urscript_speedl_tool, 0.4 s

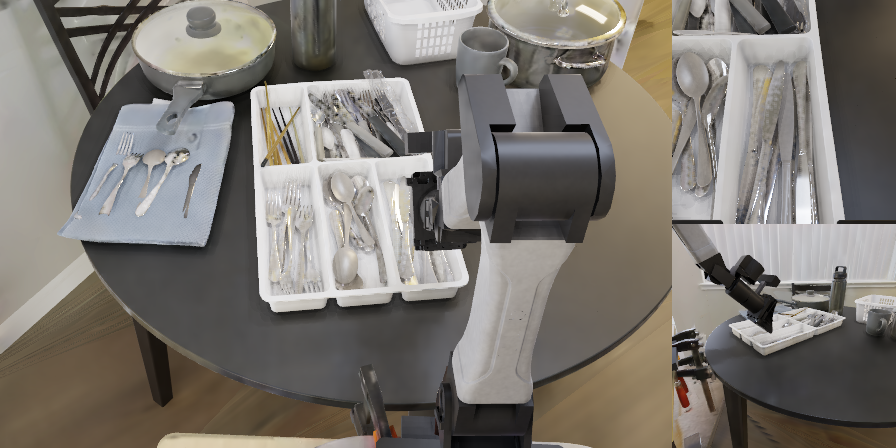R 132 741 698, -6 68 73, 100 0 8, 15. Camera 819, 0 71 70, 100 0 0

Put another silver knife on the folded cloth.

speedl(in_tool([0.018, -0.022, 0.032, -0.05, -0.09, 0.14]), a=5)
rq_move(203)
